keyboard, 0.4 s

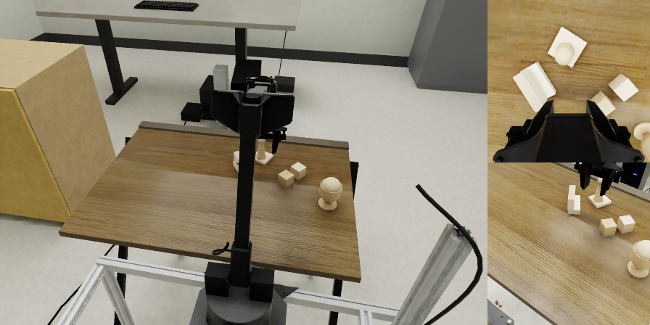R 48 474 659, 0 100 0, 100 0 -7, 35. Camera 562, 0 62 78, 100 0 0

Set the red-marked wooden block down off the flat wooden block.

> a30 f1 w2 q11 x1
